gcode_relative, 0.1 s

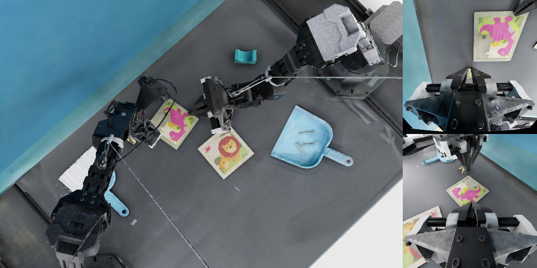R 189 -42 16, 43 73 -52, 86 -50 1, 0. L 253 98 22, 0 -2 -100, -98 -21 0, 6. Camera -37 123 1396, 12 -10 -99, -67 -74 0

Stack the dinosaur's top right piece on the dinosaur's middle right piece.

T2 G91 G1 X0.2 Y-0.4 Z-0.1 A0.3 B-0.2 C-0.1 S18.7
